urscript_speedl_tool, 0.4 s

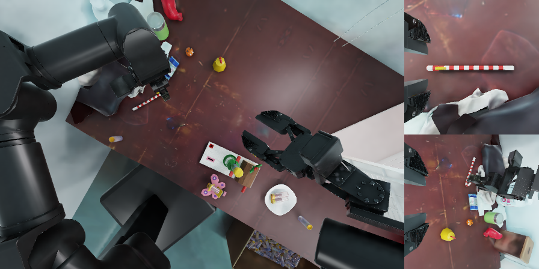R 130 456 -3, -54 70 46, 64 -1 77, 42. L -164 705 143, -10 99 -6, -48 1 88, 38. Camera 778, 0 100 -5, 100 0 0

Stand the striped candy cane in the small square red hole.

speedl(in_tool([0.000, 0.000, 0.000, 0.00, 0.00, 0.00]), a=5) # right
rq_move(129) # right
speedl(in_tool([0.001, 0.002, 0.001, 0.00, 0.00, -0.02]), a=5) # left
rq_move(138) # left
